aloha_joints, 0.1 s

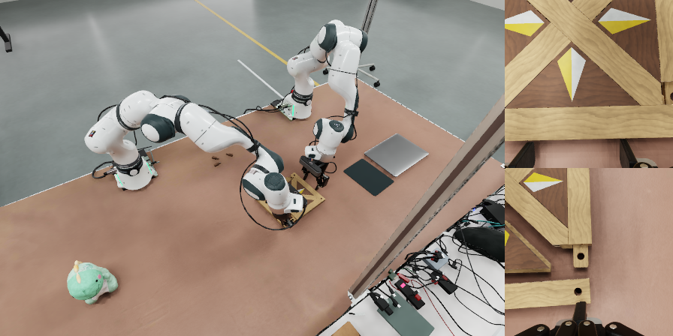R joints 40 51 -7 -77 24 133 -74, 609 -58 51, -2 23 -97, 100 8 0, 1. L joints -4 33 -26 -127 8 165 52, 485 206 9, 2 -24 -97, -100 -10 0, 80. Camera 1061 -512 1104, -56 36 -75, 53 85 1
[-0.072, 0.575, -0.445, -2.218, 0.143, 2.873, 0.909, 0.89, 0.698, 0.893, -0.131, -1.346, 0.415, 2.326, -1.300, 0.01]

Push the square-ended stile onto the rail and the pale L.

[-0.072, 0.575, -0.445, -2.218, 0.143, 2.873, 0.909, 0.89, 0.717, 0.731, -0.105, -1.633, 0.445, 2.443, -1.357, 0.00]
